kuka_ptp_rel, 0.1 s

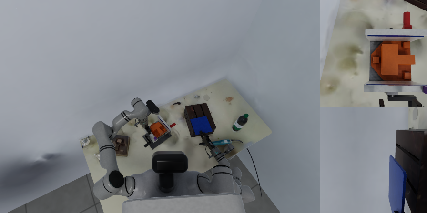R joints -10 101 -105 -53 -12 -64 126, 372 -274 144, 88 47 2, 2 1 -100, 4. L joints -75 -87 109 75 107 105 176, 376 98 212, 8 -7 -99, -81 -58 -2, 54. Camera -146 48 1287, 54 -4 -84, -4 -100 2

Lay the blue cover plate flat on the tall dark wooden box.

R: PTP_REL {A1 0.48, A2 -0.07, A3 0.32, A4 0.35, A5 0.33, A6 0.63, A7 0.12}
R: GRIP(0.0)
L: GRIP(54.2)
